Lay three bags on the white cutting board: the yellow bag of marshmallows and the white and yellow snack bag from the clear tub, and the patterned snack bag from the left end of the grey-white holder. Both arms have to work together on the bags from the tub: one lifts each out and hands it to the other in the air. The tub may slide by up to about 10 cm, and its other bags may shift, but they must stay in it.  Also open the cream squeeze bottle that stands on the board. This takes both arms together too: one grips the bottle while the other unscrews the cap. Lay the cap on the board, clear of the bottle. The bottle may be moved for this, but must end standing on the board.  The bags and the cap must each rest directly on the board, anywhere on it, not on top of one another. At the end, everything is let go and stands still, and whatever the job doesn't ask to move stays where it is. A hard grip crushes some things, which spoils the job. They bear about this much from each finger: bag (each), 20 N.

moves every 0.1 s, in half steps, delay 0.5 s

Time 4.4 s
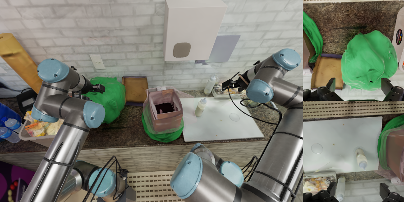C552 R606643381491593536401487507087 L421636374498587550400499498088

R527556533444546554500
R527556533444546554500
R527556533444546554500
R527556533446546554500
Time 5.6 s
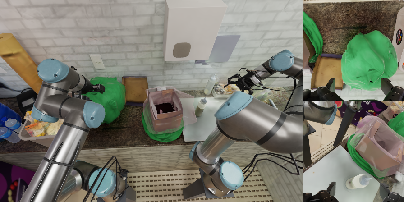C552 R615664392436577495447461575087 L421636374498587550400499498088

R515592539444546556500
R503618536448544552500
R491642536450542550500
R469668527463532539500
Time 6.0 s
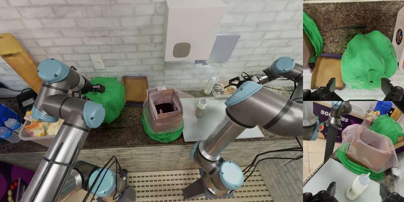C552 R618671397419559493471471591087 L421636374498587550400499498088

R451684520473522525500
R446674512483514515500
R444656506492506508500
R456612502496504504500
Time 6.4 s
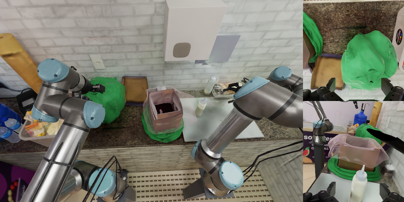C552 R619683401408538499494489599087 L421636374498587550400499498088

R470572501
R482540499
R492520500
R496510500
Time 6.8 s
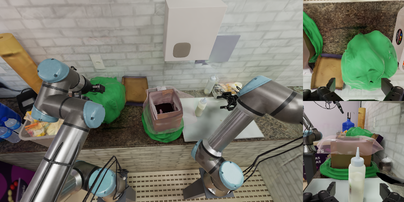C552 R614704404404529504504499600087 L421636374498587550400499498088

R498504500
hold
hold
hold
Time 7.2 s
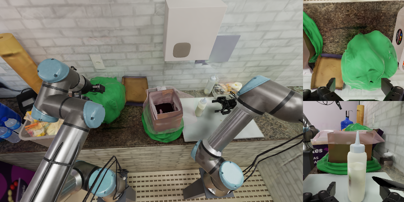C552 R611713404404528504505500600087 L421636374498587550400499498088

hold
R472504501
R444512504
R404524505
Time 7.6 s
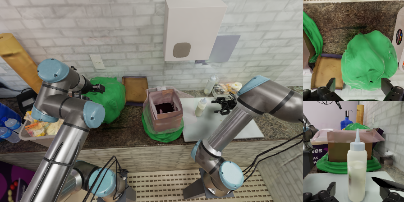C552 R610713404404528504505500600087 L421636374498587550400499498088

R372530508
R376530506 L536494503496508502500
R388528506 L572488504490514504500
R422520503500498500460 L626480510484524505500
R452512502500498500460 L666472512478532507500
R474506501500498500460 L696468515474538509500
R488502500 L712464515472542511500
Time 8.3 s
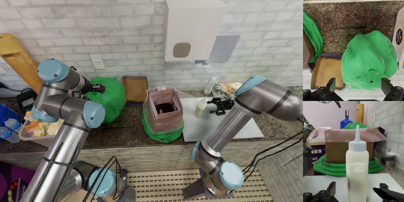C552 R598716405404528504505500600087 L422636374498587550400499498088

R494500500502500500468 L720464514472542511500
R496500500502500500483 L724464514472544511500
R498498500502500500488 L728464514472544511500
R500496500502500500488 L728464514470544511500
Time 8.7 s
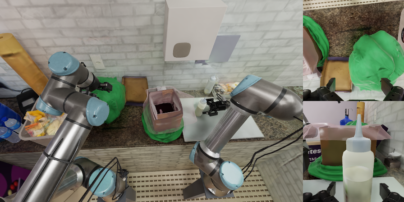C552 R589719405404527504504501600077 L437633376501590543400497509088

R500462500500500500488 L728464514470544511500
R500428500 L728464512470544511500
R500374500 L728464512470544511500
R502332502 L728464512472544511500
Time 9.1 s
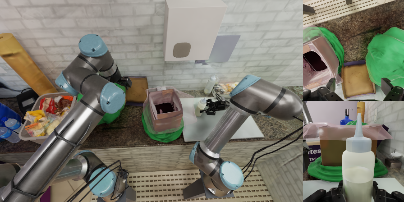C552 R589719405404527504504500600056 L463629378504595532404495527088

R502300502 L730468512472542511500
R502282500 L730472514474540511500
R488276492 L730482512476536509500
R473276481 L730490512480530507500
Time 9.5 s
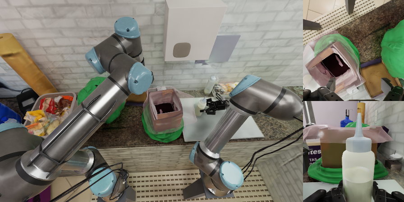C552 R588714405404527504504500600056 L490624380504598519411495545088

R432308454 L730504510484522505500
R394340428 L728516508490516504500
R361388405 L704524507494510502500
R338426388 L678526504496506502500
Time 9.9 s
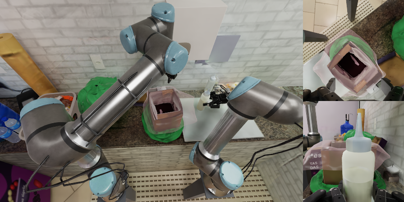C552 R588690405404527504504501600056 L517620382502600507420498560088

R344456393 L626522502
R355474401 L580516501
R396484430 L544510500
R433492456 L522506499
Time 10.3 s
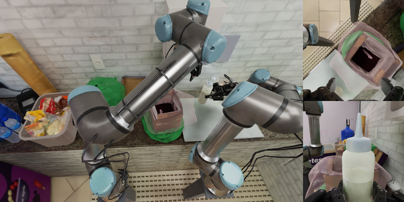C552 R580668399404527504504500600056 L545620383500600501426500567088

R465496475 L512502498
R482498487 L506502498
R492498494 L504502498
hold
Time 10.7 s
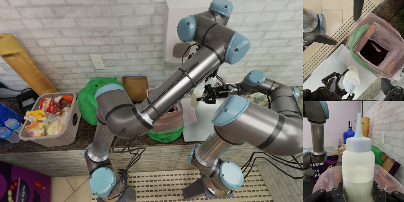C552 R561663387404527504504500600056 L559622384500600500427500568088

hold
hold
hold
hold
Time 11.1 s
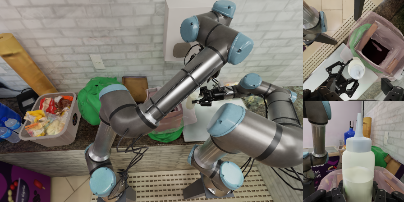C552 R557662384404527504504500600056 L560623384500600500427500568088

hold
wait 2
L498496500
L498496500
hold
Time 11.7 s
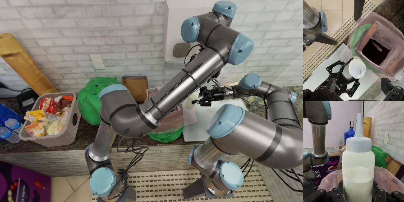C552 R556662384404527504504500600056 L561623384500600499427500568088

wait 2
L498528502500500500479
L496558502500500500479
L496588504500500500479
L496608504
L496608502500500500494
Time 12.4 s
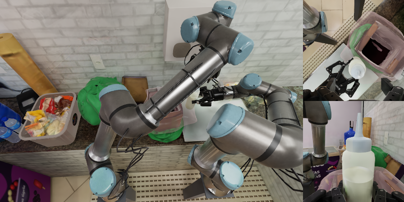C552 R557662384404527504504500600056 L560623384500600500427500568088

L498600502
L498574500
L498548500
L498528500500500500464
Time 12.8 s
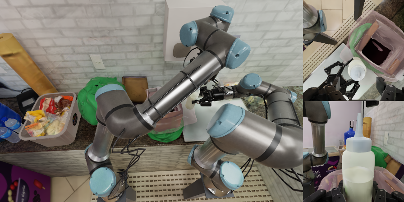C552 R557662384404527504504500600056 L560629384500600500427500568067

L500516500500500500464
L500510500500500500464
L500506500
L500504500500500500479
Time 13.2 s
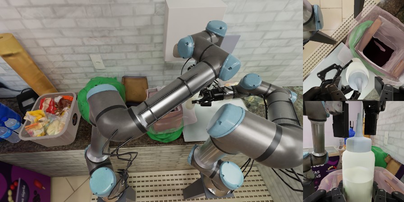C552 R557662384404527504504500600056 L560640384500600500427500568067

L500504500500500500489
L500504500500500500489
L500502500500500500489
hold
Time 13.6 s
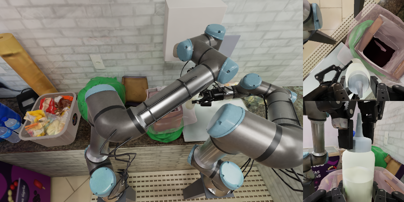C552 R557662384404527504504500600056 L560642384500600500427500568041

hold
hold
L500500500500476502490
L500498500500452502490
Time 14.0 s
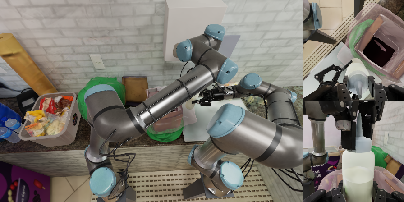C552 R557662384404527504504500600056 L560642384501600500427500568041

L500496502498430502490
L500496502498418502490
L502498502498410502490
L502498500500406502490
L502498500500404502490
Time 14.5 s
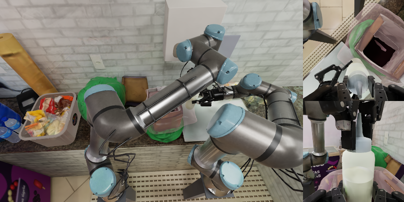C552 R557662384404527504504500600056 L560642384501600500424500565041

L500498500500404500490
L500498500500404500490
L500498500500404500490
L500496500500404500490
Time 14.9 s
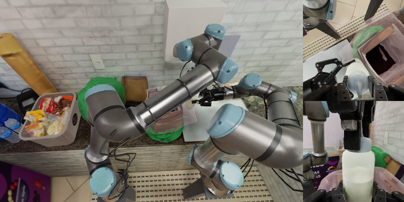C552 R557662384404527504504500600056 L560642384500600499406500535041

L500496500500404500490
L500496502500404500490
L500494502500404500490
L500492502500404500490
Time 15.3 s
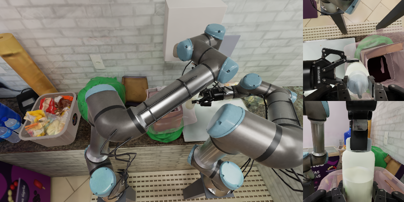C552 R557662384404527504504500600056 L560642384500600499400500495041

L500492502500402500490
L500490502500402500490
L500488502500402500490
L500488502500402500490
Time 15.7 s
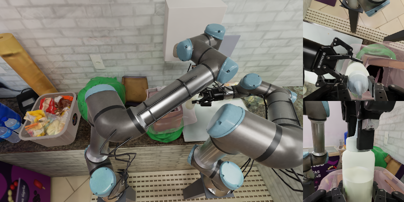C552 R557662384404527504504500600056 L560642384500600499410500457041

L500488502500404500490
L500482500500408500490
L500476500500412500490
L500456500500434500490
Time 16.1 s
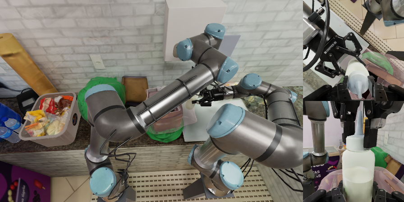C552 R557662384404527504504500600056 L560641384500600499434500425041

L500440500500456502490
L500448500500476502490
L502462500500488502490
L502478500
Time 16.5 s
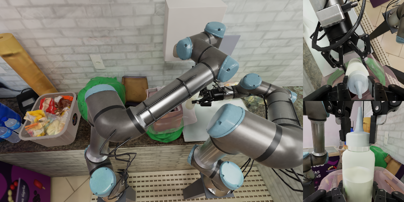C552 R557662384404527504504500600056 L560639384501600499468500405041

L502490500
L502496500
hold
hold
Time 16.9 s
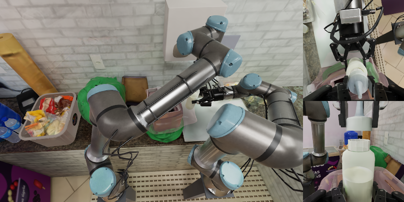C552 R557662384404527504504500600056 L559633384501600500486500401041

hold
hold
hold
hold
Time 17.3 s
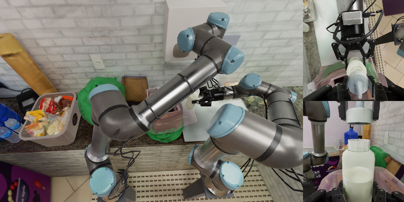C552 R557662384404527504504500600056 L559631384500600499487500401041

hold
R523502481 L519508517
R543506461 L541516533
R581510427 L568526554
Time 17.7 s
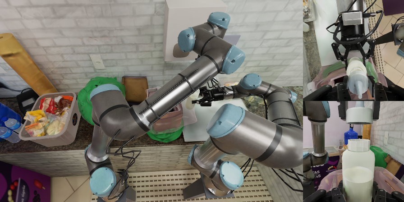C552 R557662384404527504504500600056 L560632384500600499487499401041

R610512400 L586534571
R630524380 L599544583
R643532367502502500490 L607552590
R622574384 L605574590
R601614401 L603594588
R566654432 L584628573
R539684459 L568654560
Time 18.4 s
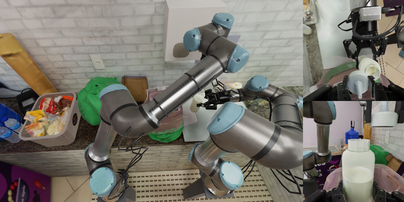C552 R567664375404528504504500600056 L569635391500600500487500401041

R519700477 L545680542
R506710488 L527700527
R500702492 L512704512
R498690494 L500710504
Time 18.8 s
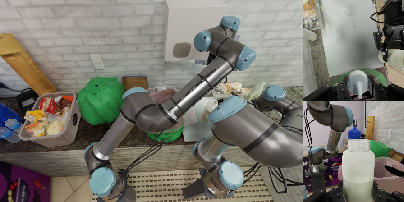C552 R582673362404528505505500600056 L582644401500600500487500401041

R496654496 L496714502
R496618496 L494714500
R496578498 L494714500
R498546498 L494714500
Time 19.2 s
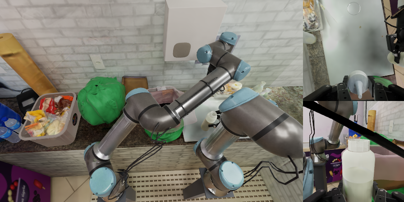C552 R585698360404527505505499600056 L588666406500600499487499401041

R498524498 L494714500
R498512498 L494718500
R498506498 L494708500
R500502498 L494694500
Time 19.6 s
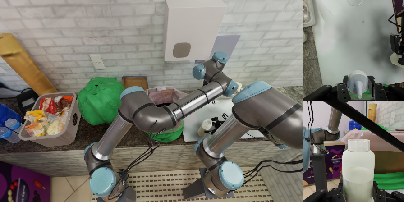C552 R584715359404527505505499600056 L588692406500600499487499401041

L496656500
L496622502
L496580502
L496548502
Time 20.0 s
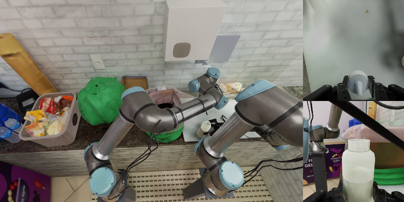C552 R584718359404527505505499600056 L588717406500600500487500401041

L496526502
L498514502
L498508502
L498504502
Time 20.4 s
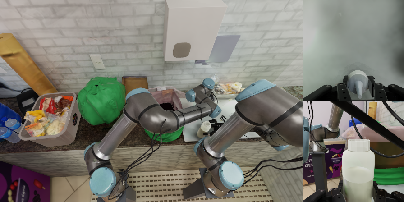C552 R584719359404527505505499600056 L588735406500600500487500401041

hold
hold
hold
hold
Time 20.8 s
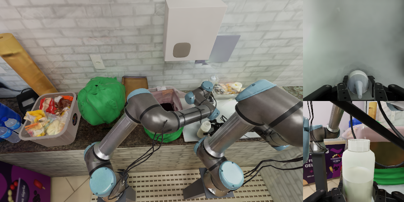C552 R584718359404527505505500600056 L588738406500600500487500401041

hold
R500500502500500498531 L500498498502502500522
R500500502500500500531 L500498498502502500522
R500500502500500500531 L500480498502502500522
R500500500500500500531 L502460500502500500522
R526494499500500500525 L504410500500500500510
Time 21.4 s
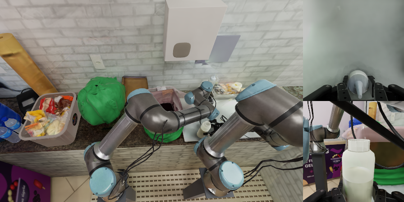C552 R584718359404527505505500600056 L587739407500600500487500401041

R552486496500500500510 L502366500
R588474495 L504320500500508500500
R614464494 L502290500500516500500
R624442502496506492500 L502270500500522500500
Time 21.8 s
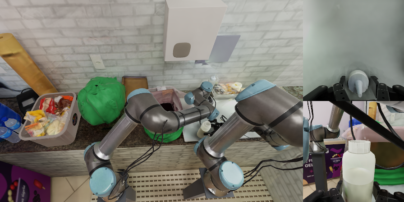C552 R584718359404528505505499600077 L587738406500600500487500401063

R624424510496512486500 L500260498500528500500
R605402526493520476500 L494256498500532500500
R587382537491528466500 L488254496500534500500
R570372548491532460500 L454266488502542500525
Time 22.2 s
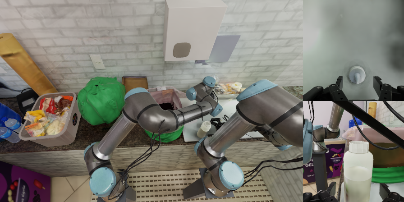C552 R591716359404528505505499600087 L587722407499600500485500401062

R558364556492534456500 L421280481502546498525
R556368568498524450500 L371322472502552498525
R555376578504516444500 L329362464500556498525
R555396588514498442500 L299406457500558500510
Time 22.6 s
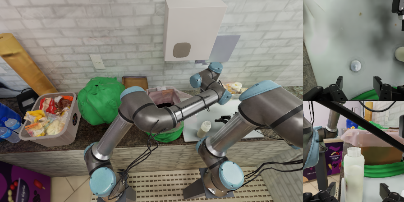C552 R605707361407535509510501599087 L587694407499600500473500404062

R555416594520484443500 L280440452500558500500
R553440596526470445500 L270460450500558500500
R551458594528462449500 L266472448500558500500
R549478590528454451500 L264478448500558500500
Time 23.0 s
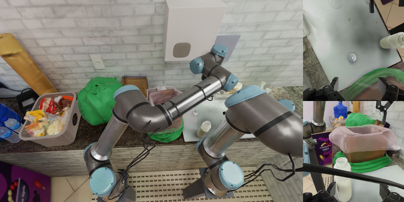C552 R613691368417552519523500597087 L577669404500600501455501411088

R547490588530450455500 L262480446500558500500
R543502584530446457500 L262480446500558500500
R541508581527444459500 L262480446500558500500
R541512579527442461500 L264482448500558500500
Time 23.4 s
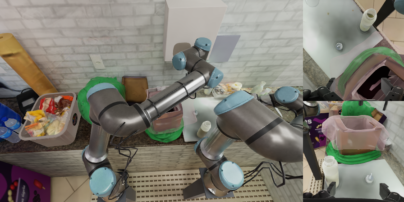C552 R619682379430569519514487598087 L551662399500600501434500424088

R539514577527442461500 L264482448500558500500
R539516577527442463500 L264482448500558500500
R539518577527442463500 L264482446500558500500
R539518577527442463500 L262482446500560500500
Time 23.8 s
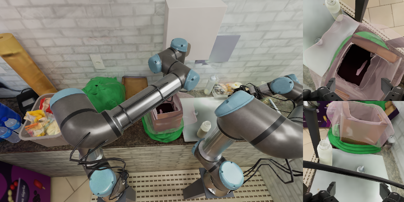C552 R625681389441579514490475596087 L522659393500600501418500443088

R539518577527440463500 L262484448498560500500
R539518577527440463500 L262486450498560500500
R539518577527440463500 L261488454498562500500
R539518577527442463500 L261492456500562500500
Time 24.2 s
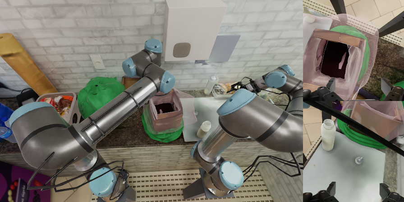C552 R630682399451587511463468587087 L493657387500600501407500464088

R539518577527442461500 L261494460500564500500
R541516579527442461500 L261498464500566500500
R541516579527442461500 L259500466500566500500
R541516579527440461500 L259502470498568500500
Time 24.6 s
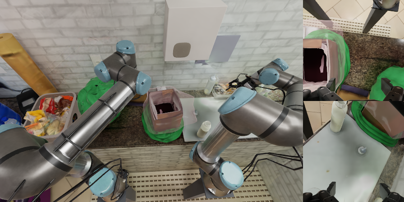C552 R634684408462592511438466571087 L465655381500600501401500489088

R539516579527440463500 L259504472498570500500
R539518579525440463500 L259508476498572500500
R539518579525442463500 L258510482500572500500
R539524585527440461500 L256512486500574500500
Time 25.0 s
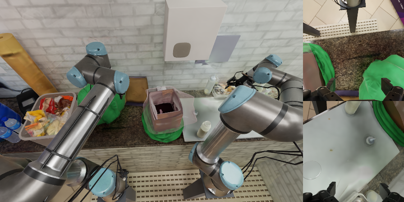C552 R639686417475596514418471550087 L436654377500600501401500516088

R541528593527440461500 L256514490500574500500
R534546607525446465500 L256516492500574500500
R526564615521454471500 L254518493500576500500
R516574613515468478500 L254520493500574500500
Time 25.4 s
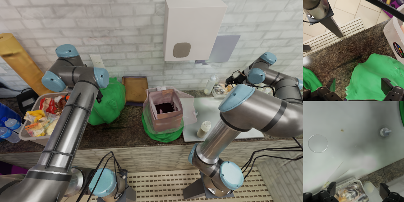C552 R643688427485597520405481525087 L407655374500600500410500544088

R510578608508480486500 L254522493500572500500
R505562580504488492500 L258526492500566500500
R502544552502494496500 L260530492500558500500
R501528530 L266540490500544500500
